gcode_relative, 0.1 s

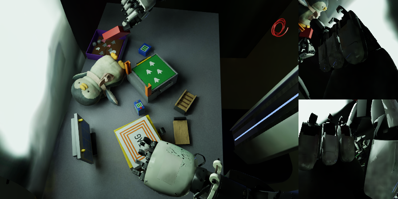R 558 -222 145, 23 62 -75, -38 -65 -66, 17, tips 42 94 67, 45 51 72, 24 75 5, 38 73 -10, 51 70 -25. L 437 282 188, 8 -74 -67, 93 -19 31, 35, tips 34 -100 76, 37 -38 78, 22 -73 12, 37 -72 -1, 51 -71 -14. Camera 461 380 678, 1 -46 -89, -100 -2 0

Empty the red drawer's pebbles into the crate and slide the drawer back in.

T1 G91 G1 X-12.0 Y-1.7 Z0.0 A-2.6 B-2.2 C2.0 S0.0
T2 G91 G1 X0.0 Y0.0 Z0.0 A0.0 B0.0 C0.0 S40.4
